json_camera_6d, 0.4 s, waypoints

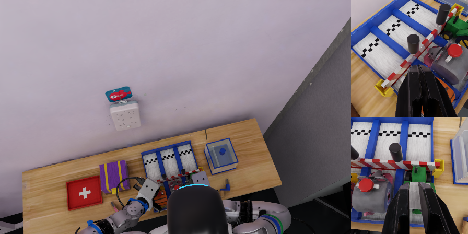R 72 239 1062, -25 -31 92, 94 -31 16, 10. L -63 252 1062, 44 -34 83, 84 49 -24, 1. Camera 1159, -1 -44 -90
{"right": {"position": [0.072, 0.239, 1.062], "rotation": [-0.235, -0.899, -0.369, 0.938, -0.309, 0.155], "gripper": 0.010}, "left": {"position": [-0.063, 0.252, 1.062], "rotation": [0.329, -0.801, -0.500, 0.837, 0.492, -0.238], "gripper": 0.001}}

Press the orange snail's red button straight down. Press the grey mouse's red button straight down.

{"right": {"position": [0.037, 0.248, 1.054], "rotation": [-0.435, -0.798, -0.417, 0.775, -0.567, 0.277], "gripper": 0.000}, "left": {"position": [-0.069, 0.277, 1.051], "rotation": [0.387, -0.814, -0.434, 0.800, 0.530, -0.280], "gripper": 0.000}}
